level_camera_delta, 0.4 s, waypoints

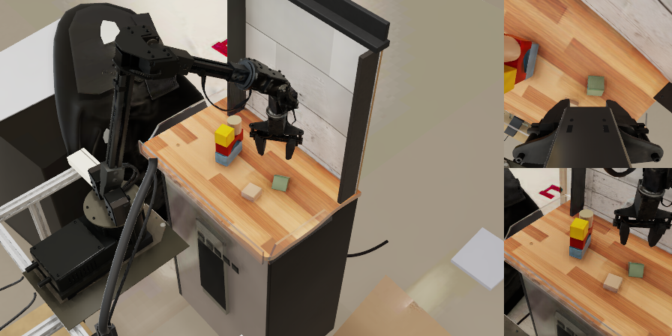R 46 888 875, 0 100 1, 98 0 -21, 46. Camera 980, 0 73 68, 100 0 0

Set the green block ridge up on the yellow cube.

R512570494499499500501
